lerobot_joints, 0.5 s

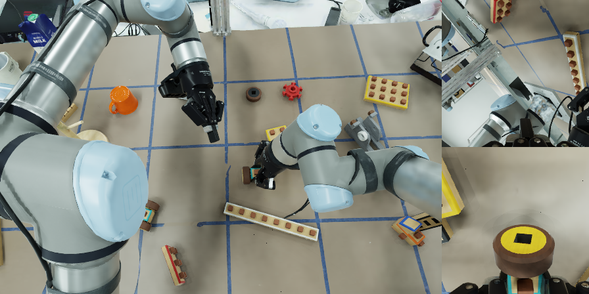R joints 98 -74 125 -145 -70 -261, 439 -82 38, 0 35 -94, -100 2 1, 32. L joints -102 -139 -48 -149 64 -59, 469 21 225, -90 -26 -35, 44 -57 -70, 0. Camera 177 -20 802, 42 4 -91, -2 -100 -5
{"right_j1.pos": 97.7, "right_j2.pos": -74.2, "right_j3.pos": 125.3, "right_j4.pos": -145.1, "right_j5.pos": -69.5, "right_j6.pos": -260.7, "right_grip.pos": 36, "left_j1.pos": -101.8, "left_j2.pos": -139.2, "left_j3.pos": -47.5, "left_j4.pos": -149.3, "left_j5.pos": 64.3, "left_j6.pos": -59.0, "left_grip.pos": 0}

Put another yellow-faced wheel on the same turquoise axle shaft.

{"right_j1.pos": 97.8, "right_j2.pos": -73.4, "right_j3.pos": 125.5, "right_j4.pos": -146.0, "right_j5.pos": -69.5, "right_j6.pos": -260.7, "right_grip.pos": 1, "left_j1.pos": -101.8, "left_j2.pos": -139.2, "left_j3.pos": -47.5, "left_j4.pos": -149.3, "left_j5.pos": 64.3, "left_j6.pos": -59.0, "left_grip.pos": 0}
